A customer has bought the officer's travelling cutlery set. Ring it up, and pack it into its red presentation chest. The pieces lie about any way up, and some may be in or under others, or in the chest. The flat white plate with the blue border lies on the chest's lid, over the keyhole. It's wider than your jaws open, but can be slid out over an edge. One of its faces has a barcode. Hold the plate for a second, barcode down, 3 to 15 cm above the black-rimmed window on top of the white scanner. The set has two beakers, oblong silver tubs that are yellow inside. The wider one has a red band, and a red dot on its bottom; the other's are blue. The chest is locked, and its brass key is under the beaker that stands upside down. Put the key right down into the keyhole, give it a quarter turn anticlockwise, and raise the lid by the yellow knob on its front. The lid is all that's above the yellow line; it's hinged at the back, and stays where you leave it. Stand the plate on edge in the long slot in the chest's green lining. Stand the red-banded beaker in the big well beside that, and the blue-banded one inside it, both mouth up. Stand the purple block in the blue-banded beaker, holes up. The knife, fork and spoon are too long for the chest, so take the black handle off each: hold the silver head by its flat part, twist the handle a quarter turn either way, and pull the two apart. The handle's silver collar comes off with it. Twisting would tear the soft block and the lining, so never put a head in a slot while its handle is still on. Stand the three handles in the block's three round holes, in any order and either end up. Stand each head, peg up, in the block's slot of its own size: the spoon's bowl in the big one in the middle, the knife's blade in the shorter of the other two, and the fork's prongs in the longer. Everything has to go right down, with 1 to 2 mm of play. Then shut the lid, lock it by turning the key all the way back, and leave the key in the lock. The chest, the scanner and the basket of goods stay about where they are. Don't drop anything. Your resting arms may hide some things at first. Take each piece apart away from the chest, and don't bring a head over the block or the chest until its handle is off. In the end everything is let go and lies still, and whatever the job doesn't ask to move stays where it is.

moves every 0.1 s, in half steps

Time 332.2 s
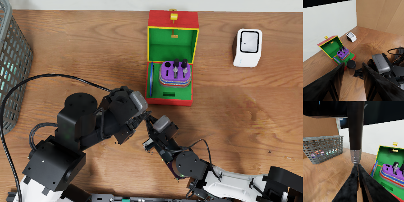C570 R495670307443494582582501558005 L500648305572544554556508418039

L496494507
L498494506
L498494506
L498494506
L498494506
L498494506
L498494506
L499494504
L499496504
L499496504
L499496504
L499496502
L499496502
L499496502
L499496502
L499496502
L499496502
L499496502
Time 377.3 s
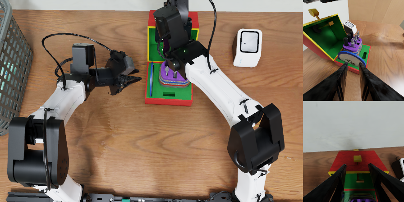C570 R519666384504547588600502494049 L493688345587542527530500405026

R501496503
R502504501
R502506501
R502506501
R502506501
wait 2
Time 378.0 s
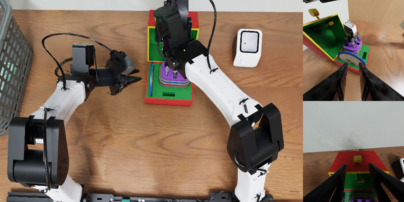C570 R519666384504548588600502494049 L493688345587542527530500405026

hold
R502496501
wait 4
R504508514 L481500506500496500500
R508518526503502499500 L462500513500490500500
R508526532 L448500516500486500500
R503526528 L451500515500486500500
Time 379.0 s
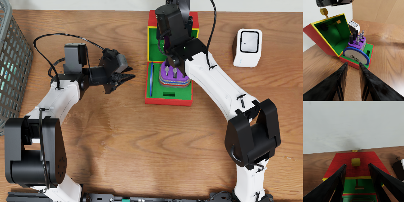C570 R521670388506548588600502492049 L487688348585542533536500407026

R499518523 L460500512500490500500
R497504516 L472500508500492500500
R495500515 L478496508
R494502517 L483496507502496501500
R492506516 L484494509504496501500
